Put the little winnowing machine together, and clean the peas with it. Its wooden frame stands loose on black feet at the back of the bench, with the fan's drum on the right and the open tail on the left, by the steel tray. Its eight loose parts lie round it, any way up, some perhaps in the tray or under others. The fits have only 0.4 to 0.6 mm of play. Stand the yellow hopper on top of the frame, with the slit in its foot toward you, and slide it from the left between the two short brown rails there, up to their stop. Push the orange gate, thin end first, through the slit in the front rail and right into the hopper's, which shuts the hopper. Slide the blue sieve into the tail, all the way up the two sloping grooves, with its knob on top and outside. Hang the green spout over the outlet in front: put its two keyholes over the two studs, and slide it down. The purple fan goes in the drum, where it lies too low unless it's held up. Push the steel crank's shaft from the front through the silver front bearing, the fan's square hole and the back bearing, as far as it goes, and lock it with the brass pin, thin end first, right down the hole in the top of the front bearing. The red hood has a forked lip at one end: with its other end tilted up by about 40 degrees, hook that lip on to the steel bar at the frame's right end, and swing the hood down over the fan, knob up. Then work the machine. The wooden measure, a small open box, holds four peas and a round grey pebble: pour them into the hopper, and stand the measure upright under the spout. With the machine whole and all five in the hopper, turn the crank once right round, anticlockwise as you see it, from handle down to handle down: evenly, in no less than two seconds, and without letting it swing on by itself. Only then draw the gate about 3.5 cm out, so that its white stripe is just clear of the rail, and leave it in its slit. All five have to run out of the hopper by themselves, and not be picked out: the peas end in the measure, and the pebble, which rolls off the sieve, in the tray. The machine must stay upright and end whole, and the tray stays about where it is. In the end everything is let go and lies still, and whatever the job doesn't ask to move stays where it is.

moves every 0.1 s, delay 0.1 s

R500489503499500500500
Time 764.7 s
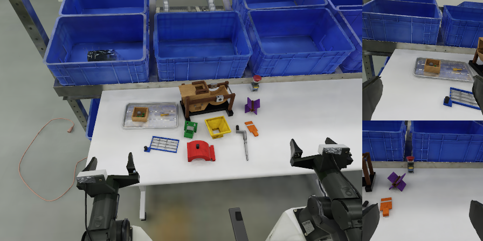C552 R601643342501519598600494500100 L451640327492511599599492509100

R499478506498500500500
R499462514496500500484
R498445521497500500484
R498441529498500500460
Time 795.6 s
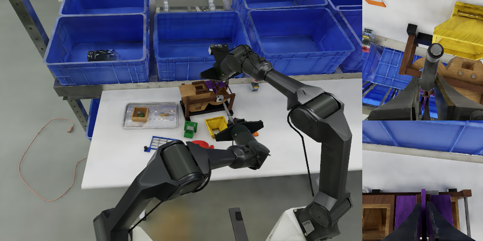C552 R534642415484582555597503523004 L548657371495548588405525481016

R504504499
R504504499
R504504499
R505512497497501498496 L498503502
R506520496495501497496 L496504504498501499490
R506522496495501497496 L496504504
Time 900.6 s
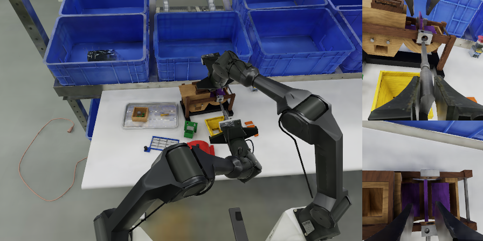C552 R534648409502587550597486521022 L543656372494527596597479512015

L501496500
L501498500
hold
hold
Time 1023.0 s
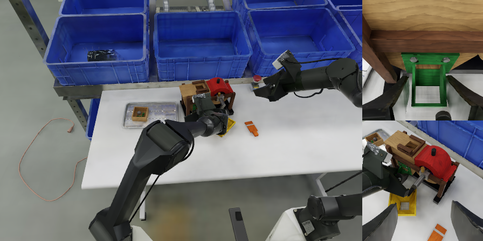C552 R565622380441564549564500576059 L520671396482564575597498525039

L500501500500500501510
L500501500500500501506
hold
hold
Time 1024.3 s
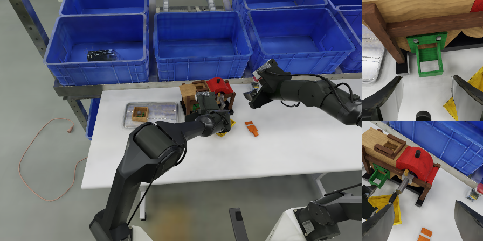C552 R559624381464559572577475559069 L521663384487574566599507511055

R458476487527485513520 L485456481486529495500
R468478489519484512514 L494470488492521494500
R469481486514481513508 L496469489495522492500
R474492489508480512508 L496464490500525490500
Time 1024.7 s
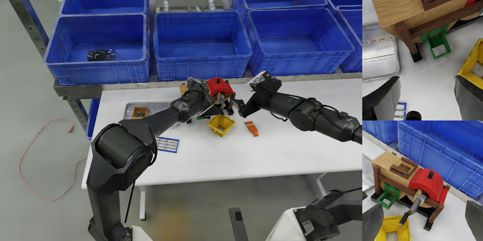C552 R550624379454541578576474559092 L513650378502584554599507485059

R476507489502479510508 L493454488503530488500
R481525491495483506505 L489448492509528487500
R486535495491488501500 L488447495514526486500
R489539497490492499500 L487453498516519487500
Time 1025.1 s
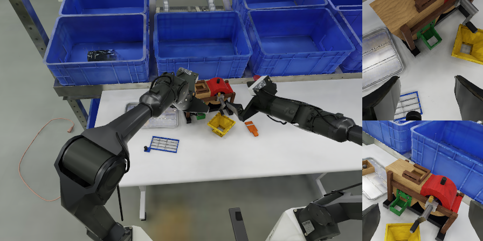C552 R548629378442537572571481568099 L506637372523584549590501456059

R490541497489493498500 L487458501517513487500
R490540496490493498500 L490468506514505488500
R490537496491493498500 L492475509512501489500
R489532495492493498500 L499483513509498490500
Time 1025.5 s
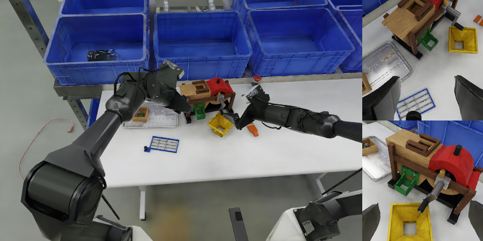C552 R548645378442550565570489571099 L498626368536577553581503442059

R489528495493493499500 L505488514507497490500
R489526495493493499500 L509490516505496490500
R489525495493493500500 L510491516505496490500
R489523495494493500500 L510491516505496490500
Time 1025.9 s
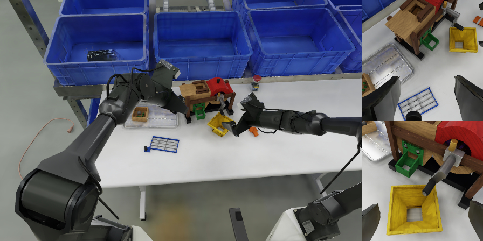C552 R547657378444559558569495572099 L496625368537576554580504440059

R489520497495493500500 L510491516505496491500
R489514498497493501500 L509492515504497492500
R489508499498494501500 L507495512503497494500
R489499499501494502500 L505496509502498496500
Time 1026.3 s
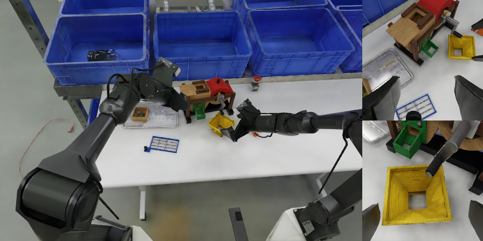C552 R548667377446566551569500572099 L498623370539573556581501442059

R489493498502494503500 L503495506502499497500
R489491498503493503500 L501496503
R489490498503494503500 L500497501
R489489498503493503500
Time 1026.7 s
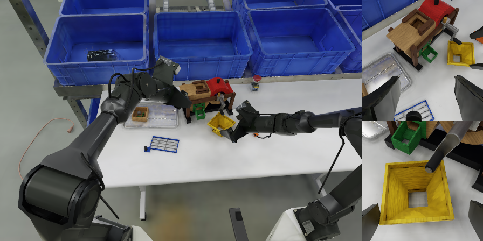C552 R548669377446567550569502572099 L499623372541571558582499443059

R489489498504494503500
R491490499503495502500
R495493499502497501500
R497495500
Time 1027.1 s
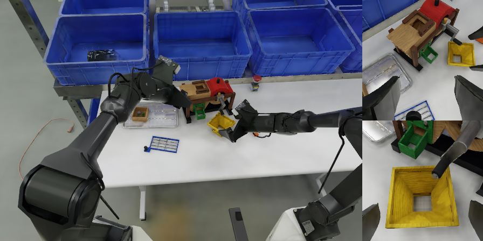C552 R546667377443566549566502575099 L499623372541570558582499443059

R498496499
R499497500
R499498500
hold
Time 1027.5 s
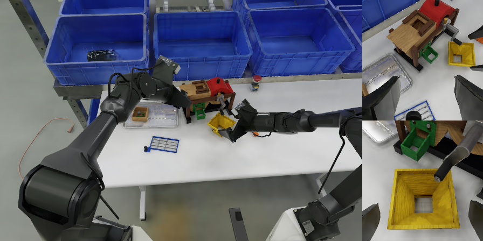C552 R545667377442565549565501576099 L499623372541570558582499443059

hold
R496501503
R493503506
R491507508
R491514509
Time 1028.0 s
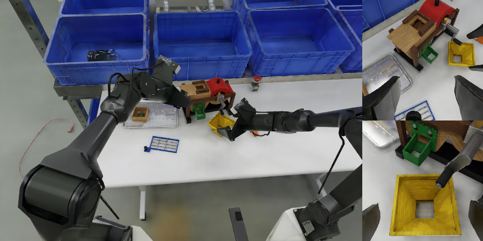C552 R543665378441564549565501576099 L499623372541570558582499443059

R492516509
R493516508
R495513507
R496511505500500499500
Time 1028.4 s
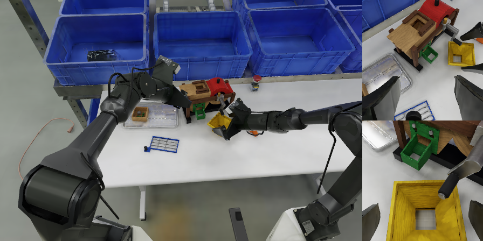C552 R540669381441564549565502576099 L499623372541570558582499443059

R498508503
R500506502
R500504501
R500503500
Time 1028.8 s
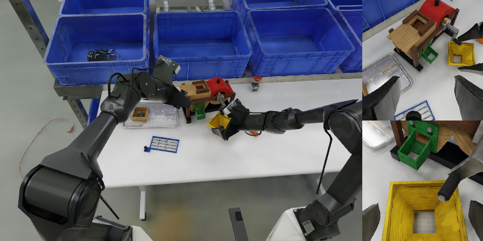C552 R540670382441564549565501576099 L499623372541570558582499443059

R500503500
R500503500
R500503500
hold
hold
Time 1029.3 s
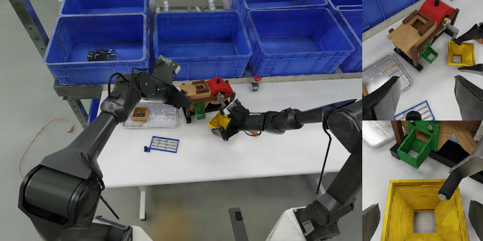C552 R540671381442565549565501576099 L499623372541570558582499443059

hold
hold
R500500500500501500472 L495501505507496503500
R500500500500500500472 L490502509514492505500
